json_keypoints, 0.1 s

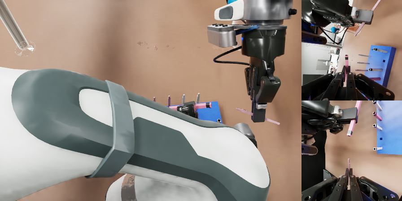R 309 -169 165, -68 -2 -73, 73 6 -68, 4. L 313 -39 173, 91 1 -41, -39 -25 -88, 6. Camera 6 0 706, 52 6 -85, 5 -100 -5
{"right": {"points": [390.9, -165.8, 252.9, 300.6, -169.5, 173.1, 318.2, -168.0, 156.7]}, "left": {"points": [203.4, -40.0, 221.8, 307.9, -42.1, 161.4, 318.2, -35.4, 184.7]}}

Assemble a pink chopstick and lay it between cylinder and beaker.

{"right": {"points": [395.1, -142.6, 249.0, 301.4, -162.3, 176.0, 315.3, -162.4, 161.1]}, "left": {"points": [204.5, -46.1, 222.8, 307.8, -44.2, 160.9, 316.5, -42.1, 178.8]}}
